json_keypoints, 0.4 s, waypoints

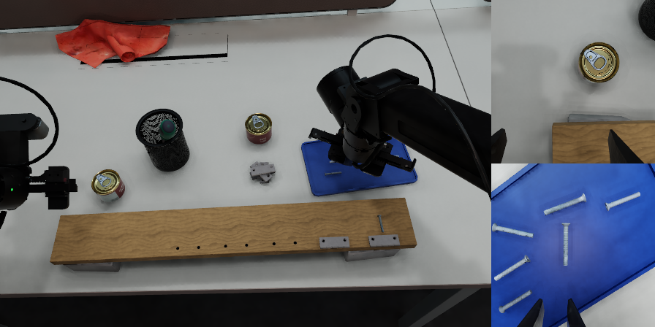R 393 -156 47, 23 -12 -97, -43 -90 1, 17. L 292 352 143, 48 0 -88, 1 -100 1, 66. Camera -3 -10 691, 53 7 -85, 3 -100 -7
{"right": {"points": [365.9, -141.6, 163.1, 401.1, -139.7, 46.9, 385.3, -173.0, 47.4]}, "left": {"points": [234.5, 351.8, 248.0, 292.6, 309.0, 142.9, 291.5, 394.8, 142.5]}}

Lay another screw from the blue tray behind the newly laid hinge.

{"right": {"points": [394.1, -162.5, 135.4, 428.9, -160.8, 19.2, 413.5, -193.1, 19.6]}, "left": {"points": [234.6, 351.8, 248.1, 292.6, 308.7, 142.9, 291.5, 395.1, 142.4]}}
